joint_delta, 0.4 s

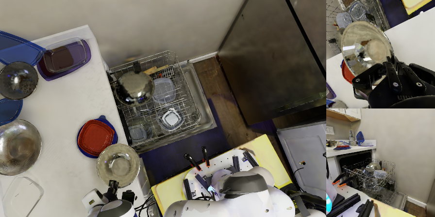R joints 17 2 55 -124 -25 120 28, 227 473 117, 30 -16 -94, -81 48 -34, 12. Camera 276 224 1160, 17 -8 -98, -41 -91 0

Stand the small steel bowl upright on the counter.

R646693481663331354639488
